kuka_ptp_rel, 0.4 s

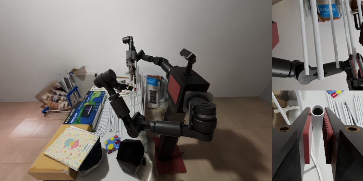R joints -63 21 128 -110 128 104 -15, 381 -232 470, 6 69 -73, 100 -9 0, 10. L joints 6 87 -90 -66 -84 105 -135, 396 -19 432, -38 -76 -53, 86 -51 10, 83. Camera 358 736 892, -3 -83 -56, -100 4 0

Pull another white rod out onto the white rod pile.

R: PTP_REL {A1 -0.05, A2 -0.01, A3 0.09, A4 -0.06, A5 0.03, A6 -0.01, A7 0.07}
R: GRIP(0.0)
L: PTP_REL {A1 -0.06, A2 1.24, A3 0.01, A4 0.00, A5 -0.41, A6 -1.08, A7 -6.12}
L: GRIP(85.6)
